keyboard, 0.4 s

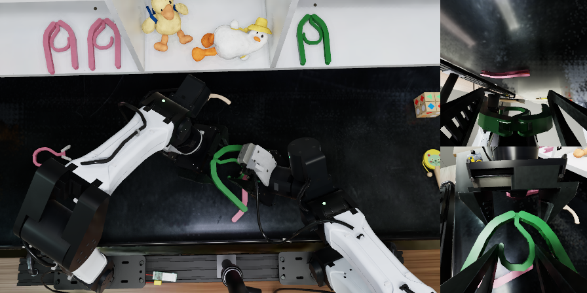R 50 793 144, -77 56 30, 41 7 91, 46. L 3 818 164, 52 81 -27, 39 5 92, 86. Camera 891, 1 97 24, 100 -1 0

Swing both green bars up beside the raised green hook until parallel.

R> x46 L> w1
